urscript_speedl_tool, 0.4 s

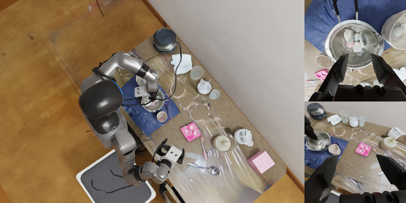R 101 977 2, 41 58 70, 85 3 -52, 82. L -1 1091 263, -1 100 0, -4 0 100, 49. Camera 1182, 0 98 21, 100 0 0

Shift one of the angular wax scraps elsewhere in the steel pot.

speedl(in_tool([0.000, 0.000, 0.000, 0.00, 0.00, 0.00]), a=5) # right
rq_move(0) # right
speedl(in_tool([-0.013, -0.030, 0.002, 0.00, 0.01, -0.11]), a=5) # left
rq_move(101) # left
